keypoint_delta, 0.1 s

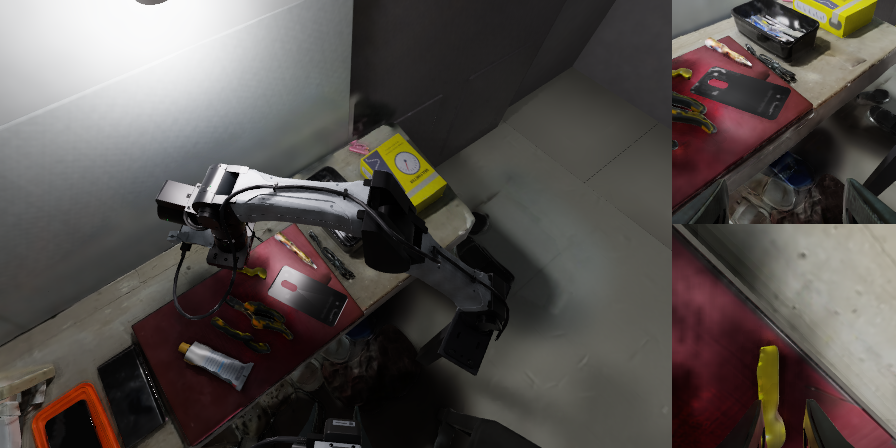R -201 676 291, -15 99 2, 12 0 99, 22. L -1 580 7, 6 44 90, 100 0 -6, 55. Camera 759, 0 88 48, 100 0 0

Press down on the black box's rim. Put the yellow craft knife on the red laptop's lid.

R528457494496499482501499517 L500500500504500500495500500
